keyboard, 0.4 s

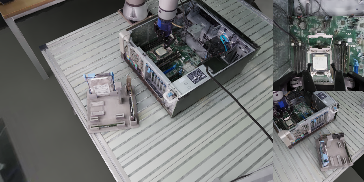R 125 801 744, 1 100 0, 55 0 -83, 47. Camera 889, 0 86 51, 100 0 0

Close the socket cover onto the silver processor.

> d52 r24 w36 x40
